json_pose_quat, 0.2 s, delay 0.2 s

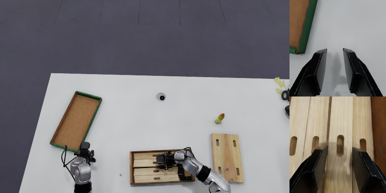R 232 -7 37, -1 64 -77, 100 3 1, 34. L 278 324 68, 54 -3 -84, -5 -100 0, 24. Camera 42 37 1137, 45 2 -89, 1 -100 -2
{"right": {"position": [0.232, -0.007, 0.037], "rotation": [0.240, -0.654, -0.675, -0.241], "gripper": 0.034}, "left": {"position": [0.278, 0.324, 0.068], "rotation": [0.006, 0.959, -0.025, 0.283], "gripper": 0.024}}

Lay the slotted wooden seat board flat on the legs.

{"right": {"position": [0.228, -0.006, 0.036], "rotation": [0.246, -0.651, -0.677, -0.239], "gripper": 0.049}}
